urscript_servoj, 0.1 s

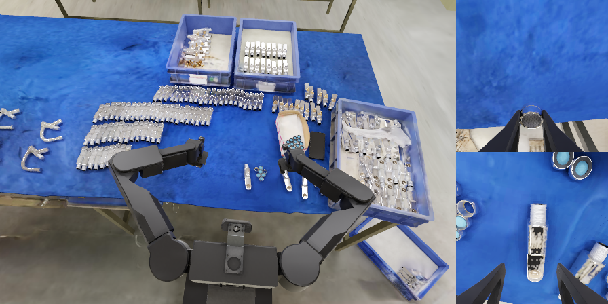R joints -83 44 96 -91 -92 -32 76, 486 -251 79, 2 1 -100, 26 -97 -1, 55. L joints 100 -38 -112 99 115 48 -65, 461 197 128, 0 0 -100, -15 -99 0, 23. Camera -111 19 1220, 52 3 -86, 7 -100 1
servoj([-1.4442, 0.7727, 1.6754, -1.5861, -1.6039, -0.5504, 1.3233]) # right
rq_move(114) # right
servoj([1.7518, -0.6563, -1.9506, 1.7307, 2.0073, 0.8338, -1.1424]) # left
rq_move(197) # left

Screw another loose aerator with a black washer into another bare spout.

servoj([-1.4251, 0.7624, 1.6857, -1.5612, -1.6012, -0.5457, 1.3121]) # right
rq_move(112) # right
servoj([1.7488, -0.6568, -1.9507, 1.7178, 2.0097, 0.8302, -1.1457]) # left
rq_move(217) # left
